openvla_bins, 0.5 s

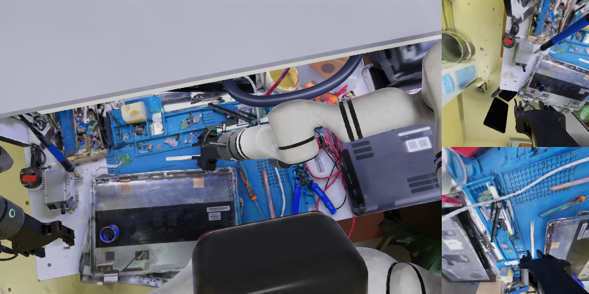R -51 10 809, -50 8 86, -4 99 -11, 24. L -314 184 673, 13 50 86, 93 -36 7, 53. Camera 850, 0 -16 -99

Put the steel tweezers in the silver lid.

121 130 131 127 132 123 96 128 128 128 128 128 128 214
